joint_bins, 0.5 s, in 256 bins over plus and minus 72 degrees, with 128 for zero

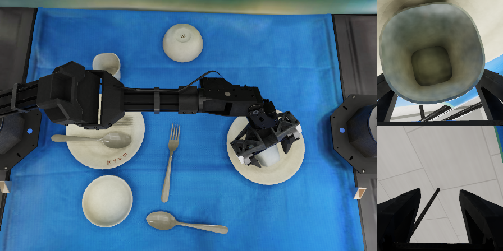R joints 46 16 -9 7 66 69, -374 -134 209, -28 13 -95, 86 -40 -31, 37. L joints 3 62 -57 -27 62 -104, -57 -209 48, -37 -41 -83, 46 -86 22, 66. Camera -137 6 678, 24 -2 -97, 1 -100 2

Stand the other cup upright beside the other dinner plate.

128 128 128 128 128 128 147 128 128 128 129 128 127 148
